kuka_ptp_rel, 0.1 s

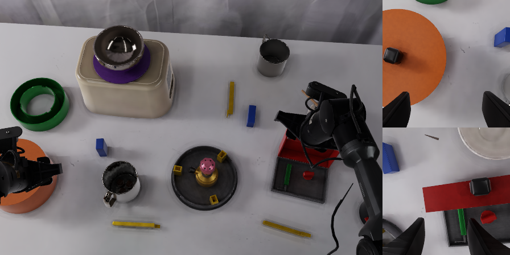R joints 2 105 -84 4 61 29, 399 -219 146, 23 8 -97, -34 -93 -15, 41. L joints 14 68 -50 -4 53 4, 261 362 187, 39 9 -92, 24 -97 0, 67. Camera 5 6 981, 43 3 -90, 7 -100 0

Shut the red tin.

R: PTP_REL {A1 -0.36, A2 0.01, A3 -0.25, A4 -0.74, A5 0.05, A6 -1.61}
R: GRIP(38.2)
L: GRIP(67.6)
